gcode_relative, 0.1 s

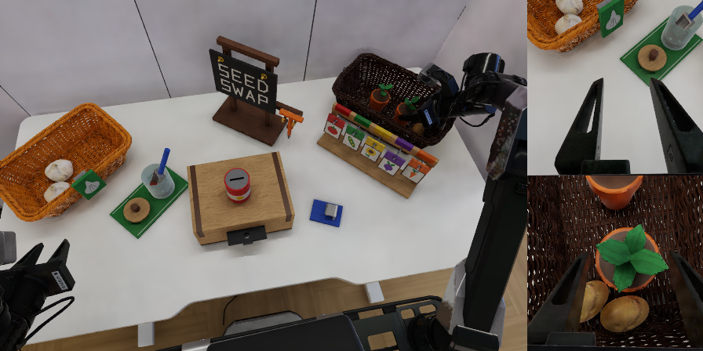R 515 -467 76, 55 37 -75, 55 -83 0, 65. L 254 328 214, 85 -1 -53, -1 -100 1, 39. Camera 45 7 757, 46 -9 -89, -18 -98 0

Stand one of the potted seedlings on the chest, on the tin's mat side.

T1 G91 G1 X1.5 Y0.7 Z-1.5 A0.0 B0.0 C0.0 S65.8
T2 G91 G1 X0.0 Y0.0 Z0.0 A0.0 B0.0 C0.0 S39.8
